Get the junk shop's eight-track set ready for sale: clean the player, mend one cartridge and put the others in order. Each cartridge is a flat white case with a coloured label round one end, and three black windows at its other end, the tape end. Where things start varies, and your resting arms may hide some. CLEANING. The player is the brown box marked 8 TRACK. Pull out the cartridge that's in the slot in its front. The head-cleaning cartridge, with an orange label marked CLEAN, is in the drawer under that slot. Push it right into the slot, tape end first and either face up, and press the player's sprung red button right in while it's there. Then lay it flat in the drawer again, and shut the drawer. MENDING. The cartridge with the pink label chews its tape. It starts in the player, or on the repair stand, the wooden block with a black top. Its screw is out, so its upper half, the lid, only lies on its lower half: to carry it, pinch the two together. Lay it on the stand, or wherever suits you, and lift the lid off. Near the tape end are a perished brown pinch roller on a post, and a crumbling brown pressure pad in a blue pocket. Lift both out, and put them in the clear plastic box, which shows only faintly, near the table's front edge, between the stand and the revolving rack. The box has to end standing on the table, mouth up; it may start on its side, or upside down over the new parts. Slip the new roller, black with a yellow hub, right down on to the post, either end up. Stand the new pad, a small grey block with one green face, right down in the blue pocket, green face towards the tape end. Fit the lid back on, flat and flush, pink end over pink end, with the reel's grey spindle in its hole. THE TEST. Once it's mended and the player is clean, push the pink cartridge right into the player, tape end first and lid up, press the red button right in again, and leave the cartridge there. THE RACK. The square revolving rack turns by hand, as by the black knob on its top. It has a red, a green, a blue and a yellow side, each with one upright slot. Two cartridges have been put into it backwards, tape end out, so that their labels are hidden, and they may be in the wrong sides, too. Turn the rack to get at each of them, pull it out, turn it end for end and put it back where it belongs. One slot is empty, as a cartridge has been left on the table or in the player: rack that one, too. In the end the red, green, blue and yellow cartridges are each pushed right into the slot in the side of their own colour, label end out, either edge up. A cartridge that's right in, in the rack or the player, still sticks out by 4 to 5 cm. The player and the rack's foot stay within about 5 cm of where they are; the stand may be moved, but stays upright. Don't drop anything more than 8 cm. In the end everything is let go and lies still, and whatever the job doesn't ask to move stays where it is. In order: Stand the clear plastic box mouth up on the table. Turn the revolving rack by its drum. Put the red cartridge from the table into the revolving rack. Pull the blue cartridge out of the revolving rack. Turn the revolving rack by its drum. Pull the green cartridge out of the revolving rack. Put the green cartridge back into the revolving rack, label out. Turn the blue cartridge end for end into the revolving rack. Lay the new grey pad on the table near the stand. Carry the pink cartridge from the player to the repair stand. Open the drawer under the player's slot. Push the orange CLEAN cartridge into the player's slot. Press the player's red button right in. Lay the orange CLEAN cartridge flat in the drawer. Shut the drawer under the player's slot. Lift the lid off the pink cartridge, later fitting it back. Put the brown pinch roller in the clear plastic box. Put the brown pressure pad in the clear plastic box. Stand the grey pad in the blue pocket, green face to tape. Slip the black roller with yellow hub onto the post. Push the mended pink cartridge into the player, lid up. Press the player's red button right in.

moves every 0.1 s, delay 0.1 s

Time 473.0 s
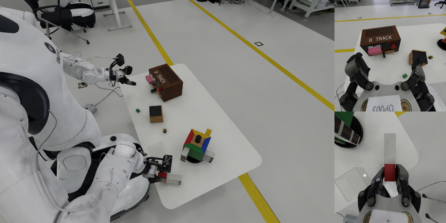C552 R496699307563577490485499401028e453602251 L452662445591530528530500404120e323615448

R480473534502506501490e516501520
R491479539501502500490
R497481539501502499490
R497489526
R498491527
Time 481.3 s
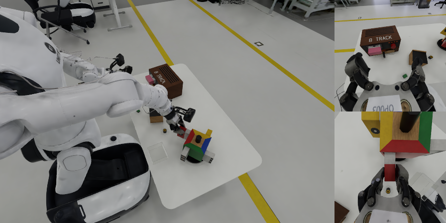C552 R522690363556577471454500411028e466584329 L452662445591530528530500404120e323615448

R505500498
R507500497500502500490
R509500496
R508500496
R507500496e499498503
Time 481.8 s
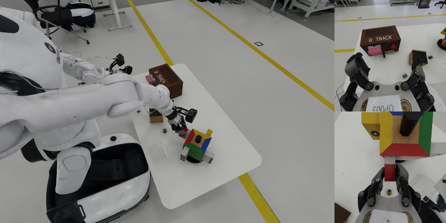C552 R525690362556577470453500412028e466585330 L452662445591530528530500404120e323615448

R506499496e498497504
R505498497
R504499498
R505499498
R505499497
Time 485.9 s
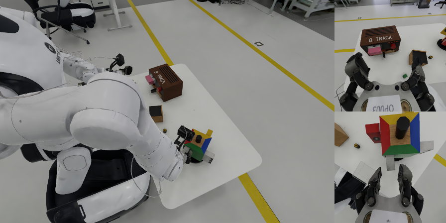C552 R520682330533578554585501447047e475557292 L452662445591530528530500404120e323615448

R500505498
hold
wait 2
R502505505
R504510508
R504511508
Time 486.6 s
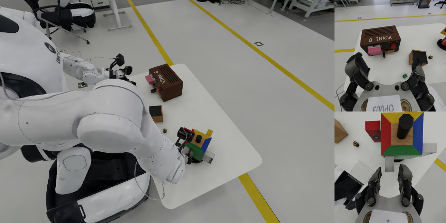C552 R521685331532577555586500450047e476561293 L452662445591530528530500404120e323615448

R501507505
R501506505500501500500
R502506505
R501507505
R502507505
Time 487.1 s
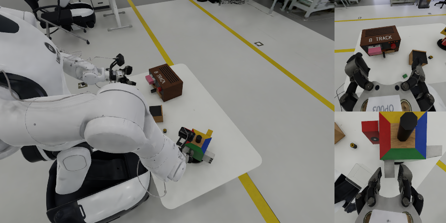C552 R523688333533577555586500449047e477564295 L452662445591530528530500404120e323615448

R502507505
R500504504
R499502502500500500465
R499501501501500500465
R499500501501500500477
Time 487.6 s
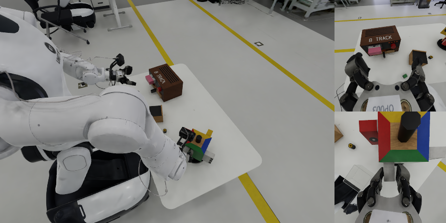C552 R523690334533577555586500449031e477567295 L452662445591530528530500404120e323615448

R499500501500500500484
R500500501500500500484
R500500501500500500484
R499500500
R499500499
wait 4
R497500497
R496500495
R496500494
R496500494
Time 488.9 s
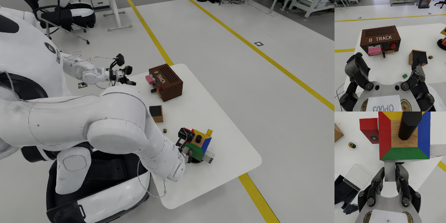C552 R522690333533576555586500449028e477566295 L452662445591530528530500404120e323615448

R496500493
R497500494
R497500494
R497500493
R497500493
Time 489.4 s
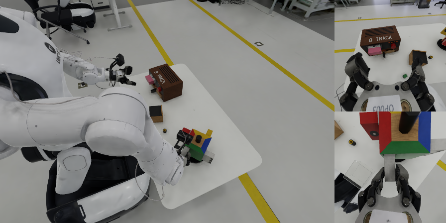C552 R520690330533576555586500449028e477566293 L452662445591530528530500404120e323615448

R497500493
R497500493
R497500494
R497500493
R497500493
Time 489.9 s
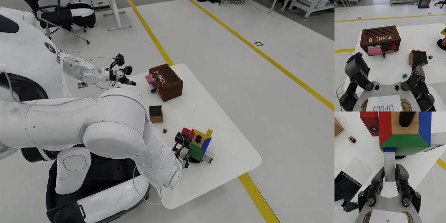C552 R519690328533576555586500449028e477565292 L452662445591530528530500404120e323615448

R498500493
R497500493
R497500493
R498500493
R498500493
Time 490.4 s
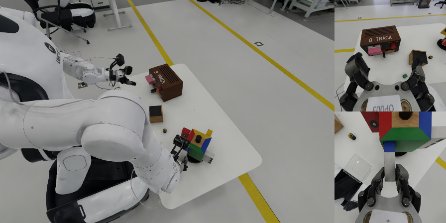C552 R517690325533576555586500449028e476565291 L452662445591530528530500404120e323615448

R497500492
R497500493
R498499493
R498499493
R498499494
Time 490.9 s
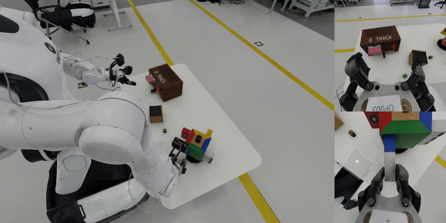C552 R515691322533577555586500449028e476565289 L452662445591530528530500404120e323615448

R498499494
R498499493
R499499493
R501499496
R502499499
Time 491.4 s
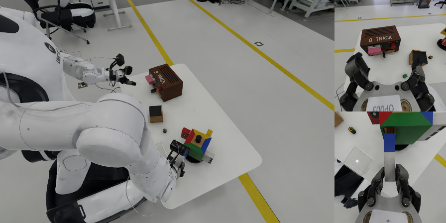C552 R513691319533577555586500449028e476565288 L452662445591530528530500404120e323615448

R502499499
R502499499
R502499499
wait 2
R495501489500493500490
R489502477499487500490
R483510461498482500490
R480516455499478500490
R485524464499481500490
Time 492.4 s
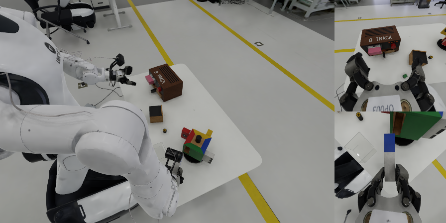C552 R508692309520576562595499470028e476568285 L452662445591530528530500404120e323615448

R491529478500485501490
R495528491500492501490
R496527495
R496515499
R497506500
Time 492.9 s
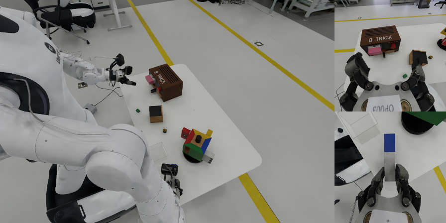C552 R505703301509576564599499487028e475582283 L452662445591530528530500404120e323615448

hold
hold
R500501500500500500520
R500501500500500500520
R499501500500500500515
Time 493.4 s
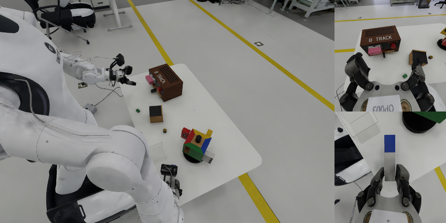C552 R505704301509576564599499487045e475583283 L452662445591530528530500404120e323615448

hold
hold
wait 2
R500487500
R500474500
R515467514498501500500
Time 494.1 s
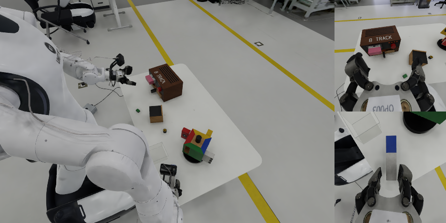C552 R504701301508576564599500487047e475580284 L452662445591530528530500404120e323615448

R526467528496503501500
R533465539496502500500
R533465540496502500500
R533466541496502500500
R533466541496502500500
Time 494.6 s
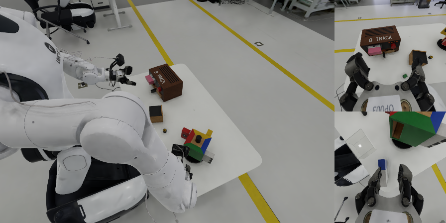C552 R516686315510581557598502481047e476564292 L452662445591530528530500404120e323615448

R529471536496502500506
R525476531496501499506
R521479527496501500500
R514486518
R514489518498501499500
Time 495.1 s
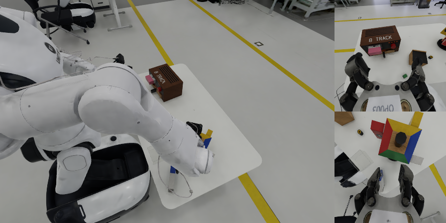C552 R528674330511585551597501477052e475557301 L452662445591530528530500404120e323615448

R514492518497502500500
R515490522497501500500
R512493516497501500500
R509495513
R505498507
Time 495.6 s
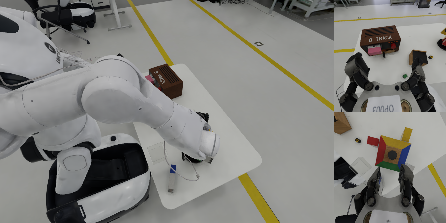C552 R535671338512588547596501473052e474556306 L452662445591530528530500404120e323615448

R504501506498501500500
R503504506
R503504508498500500500e501505499
R503504506498501500500e501505497
R504503506
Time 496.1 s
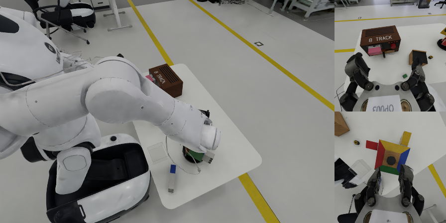C552 R536672341513589544596500472052e474558308 L452662445591530528530500404120e323615448

R505503505499501500500
R503503503
R501501503
hold
hold
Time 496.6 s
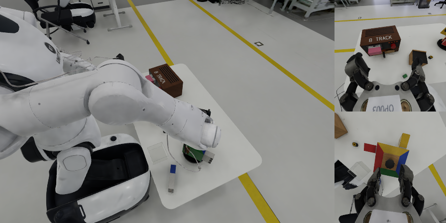C552 R538673343513589543596500471052e475560308 L452662445591530528530500404120e323615448

hold
R501505503
R501509505499500500500
R500511505
R501508504
R501506503
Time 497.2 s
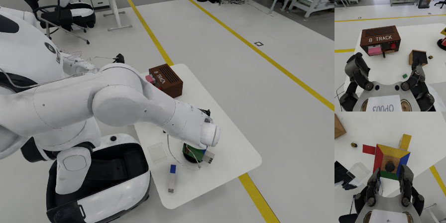C552 R538676345513590542596500471052e475563309 L452662445591530528530500404120e323615448

R501506503
R501507503
R501507503
R500507503
R500504502500500500494
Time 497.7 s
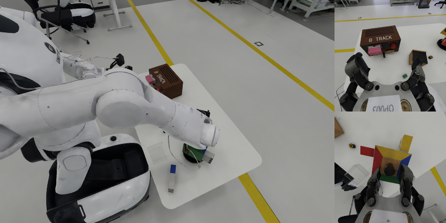C552 R539679346513590542596500471052e475566310 L452662445591530528530500404120e323615448

R500501500500500501494
R501500500500500500489
R501500500500500500489
R500500499500500500489
R500500499500500500489
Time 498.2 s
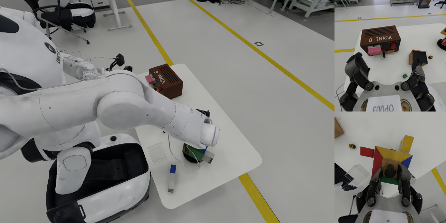C552 R539680347513590542596500471037e475568310 L452662445591530528530500404120e323615448

R500500500500500500489
R501500500500500500489
R500500500500500500489
R500499500500500500494
R500500500500500500494
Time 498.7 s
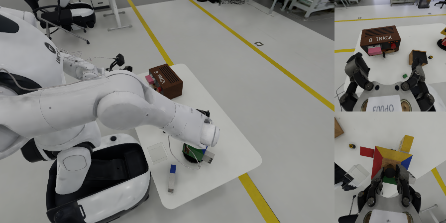C552 R539680346513590542596500471030e475568310 L452662445591530528530500404120e323615448

R500500500500500500494
R500500500500500500504
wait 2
R501500500500507500500
R501500500500513500500
R500499500500515500500
R499499499500515500500
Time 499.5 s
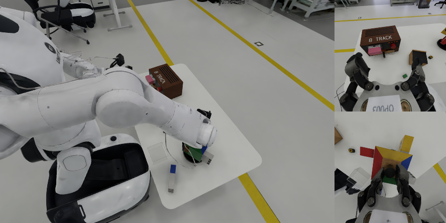C552 R539680347519590540590500456030e475565310 L452662445591530528530500404120e323615448

R499500499499515500500
R499500500499516500500
R499499500500516500500
R499499500500515501500
R499500500500515501500
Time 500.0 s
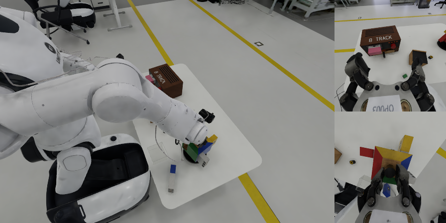C552 R539680346529590533575500434030e474561311 L452662445591530528530500404120e323615448

R500500501500516500500
R500499501500516500500
R499499501500515500500
R499500501500515500500
R499500501500516500500
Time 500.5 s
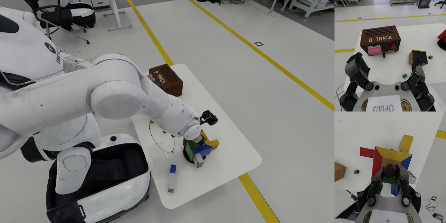C552 R540680345538590522550500413030e474559311 L452662445591530528530500404120e323615448

R499500502500516500500
R499500502500515500500
R499500502500515500500e501502497
R499500502500515500500e501503497
R499500502501516501500
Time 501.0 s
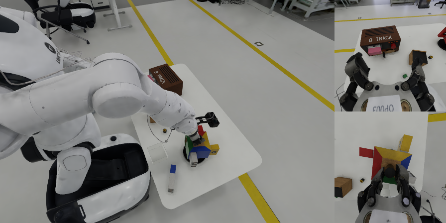C552 R540680345543590509523499403030e474560312 L452662445591530528530500404120e323615448

R500500502501516500500
R500500502501516500500
R500500502501515500500
R500500502500514500500
R500500502500513500500
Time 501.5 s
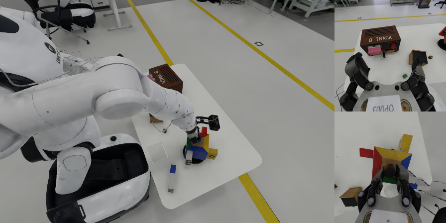C552 R540680344543590498496500400030e474562312 L452662445591530528530500404120e323615448

R500500502500507500524
R500500502500502500524
R500500501500500500516
hold
hold
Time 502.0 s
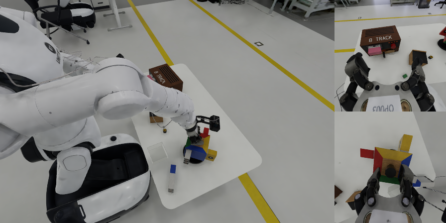C552 R540679345543590495487500401053e474562313 L452662445591530528530500404120e323615448

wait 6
R496489501
R492477501
R490471493502488501500
R490472485503476502500
R488477472502473502500
